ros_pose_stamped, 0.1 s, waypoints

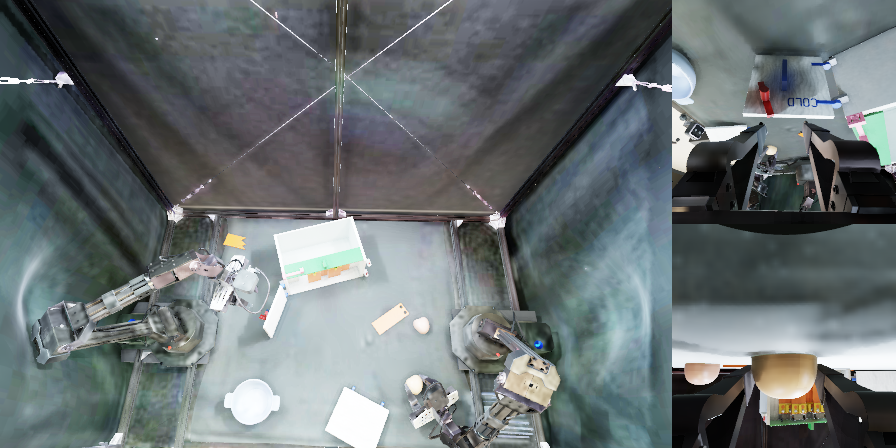R -137 -251 20, 74 44 -50, -51 86 0, 45. L 62 228 209, -16 -52 -84, 96 -26 -2, 32. Camera -238 6 1242, 46 0 -89, 2 -100 2
right_pose: {position: {x: -0.1367, y: -0.2508, z: 0.0202}, orientation: {x: -0.232, y: 0.834, z: 0.132, w: 0.483}}
right_gripper: {position: 0.0448}
left_pose: {position: {x: 0.0616, y: 0.2275, z: 0.2089}, orientation: {x: 0.761, y: 0.584, z: -0.229, w: 0.163}}
left_gripper: {position: 0.0316}

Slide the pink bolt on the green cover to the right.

right_pose: {position: {x: -0.1372, y: -0.2512, z: 0.0207}, orientation: {x: -0.231, y: 0.836, z: 0.130, w: 0.480}}
right_gripper: {position: 0.0383}
left_pose: {position: {x: 0.0728, y: 0.1978, z: 0.2446}, orientation: {x: 0.694, y: 0.696, z: -0.143, w: 0.116}}
left_gripper: {position: 0.0318}
